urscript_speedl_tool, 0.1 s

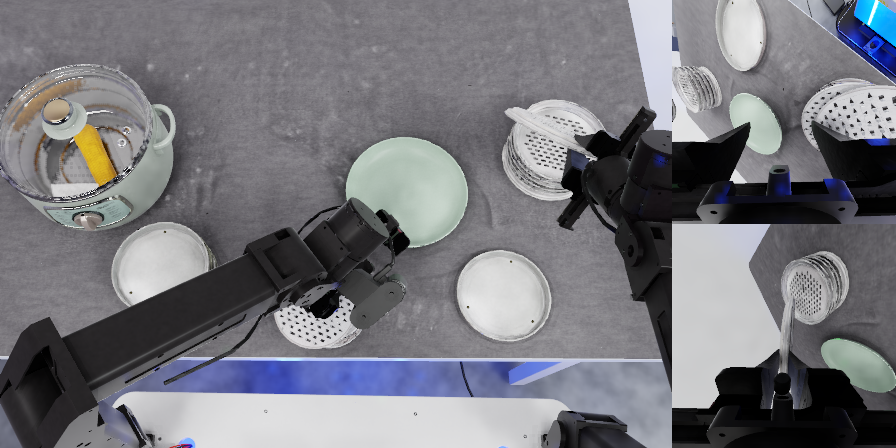R 306 673 384, -9 54 83, -41 74 -53, 9. L 31 783 254, 39 87 30, -71 49 -51, 87. Camera 884, -2 93 37, 100 2 0

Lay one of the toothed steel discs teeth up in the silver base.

speedl(in_tool([0.000, 0.000, 0.000, 0.00, 0.00, 0.00]), a=5) # right
rq_move(255) # right
speedl(in_tool([0.000, 0.044, -0.027, 0.00, 0.00, 0.00]), a=5) # left
rq_move(0) # left
